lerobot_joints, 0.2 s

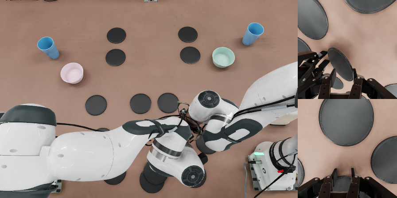R joints 54 12 11 -157 3 172 116, 158 -162 11, -3 4 -100, -80 -60 0, 36. L joints -104 34 13 -108 31 135 26, 89 -97 66, 47 1 -88, -55 78 -29, 42. Camera -90 17 1032, 36 1 -93, -1 -100 -2
{"right_j1.pos": 54.3, "right_j2.pos": 12.5, "right_j3.pos": 11.1, "right_j4.pos": -157.2, "right_j5.pos": 3.3, "right_j6.pos": 171.6, "right_j7.pos": 115.8, "right_grip.pos": 40, "left_j1.pos": -103.7, "left_j2.pos": 34.1, "left_j3.pos": 13.0, "left_j4.pos": -108.0, "left_j5.pos": 30.6, "left_j6.pos": 134.9, "left_j7.pos": 26.0, "left_grip.pos": 48}

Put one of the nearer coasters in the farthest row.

{"right_j1.pos": 54.4, "right_j2.pos": 12.9, "right_j3.pos": 11.8, "right_j4.pos": -157.1, "right_j5.pos": 3.6, "right_j6.pos": 171.6, "right_j7.pos": 115.5, "right_grip.pos": 40, "left_j1.pos": -106.8, "left_j2.pos": 42.3, "left_j3.pos": 14.8, "left_j4.pos": -97.4, "left_j5.pos": 30.2, "left_j6.pos": 124.5, "left_j7.pos": 15.7, "left_grip.pos": 47}
